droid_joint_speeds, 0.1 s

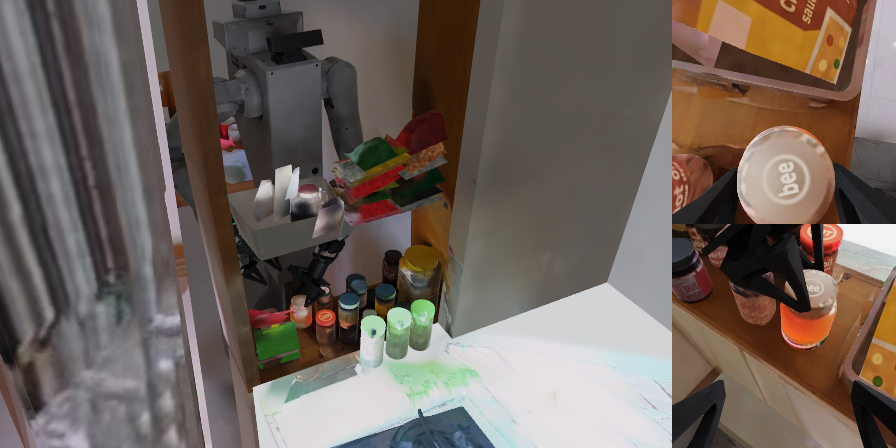R joints 47 -18 -1 126 -2 -19 21, 299 -188 129, 72 42 -55, 50 -87 -1, 83. L joints 5 9 -38 -98 -36 42 61, 422 -141 101, 11 -58 -81, -99 -17 -1, 59. Camera 1735 -724 1374, -73 39 -56, 48 88 0

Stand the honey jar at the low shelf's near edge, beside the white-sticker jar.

[0.00, 0.00, 0.00, 0.00, 0.00, 0.00, 0.00, 0.06, 0.00, 0.01, 0.03, 0.05, 0.02, -0.07, 0.00, 0.53]
